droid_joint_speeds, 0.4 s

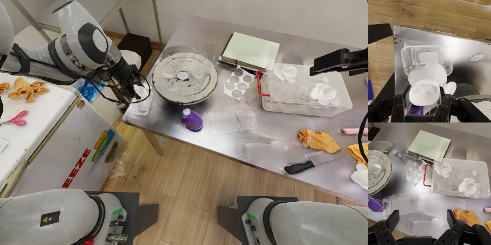R joints -5 -64 -5 -160 -1 123 -9, 344 -355 382, 47 1 -88, 0 -100 0, 90. L joints 13 2 -19 -139 -27 138 -67, 470 199 126, -3 -30 -95, 99 -15 1, 55. Camera 52 -16 688, 44 3 -90, 3 -100 -2

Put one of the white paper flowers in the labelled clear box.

[0.00, 0.00, 0.00, 0.00, 0.00, 0.00, 0.00, 0.00, -0.01, 0.07, 0.00, -0.01, 0.00, 0.09, 0.01, 0.83]
